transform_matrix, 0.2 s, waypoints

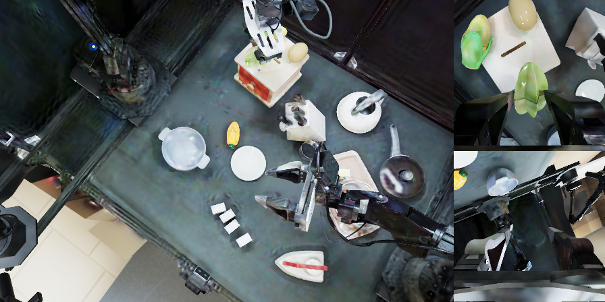R -60 -11 218, -31 90 -31, -90 -17 41, 61. L 200 185 209, 6 -8 -100, -60 -80 3, 38. Camera -189 9 875, 21 14 -97, 58 -82 0
right matrix: -0.316 -0.896 -0.312 -0.060 -0.406 -0.169 0.898 -0.011 -0.857 0.411 -0.311 0.218; gripper: 0.061
left matrix: 0.800 -0.597 0.056 0.200 -0.593 -0.802 -0.076 0.185 0.090 0.028 -0.996 0.209; gripper: 0.038

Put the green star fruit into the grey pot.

right matrix: -0.316 -0.896 -0.311 -0.060 -0.407 -0.168 0.898 -0.011 -0.857 0.410 -0.311 0.218
left matrix: 0.598 -0.801 -0.013 0.120 -0.797 -0.593 -0.115 0.200 0.085 0.079 -0.993 0.201; gripper: 0.000
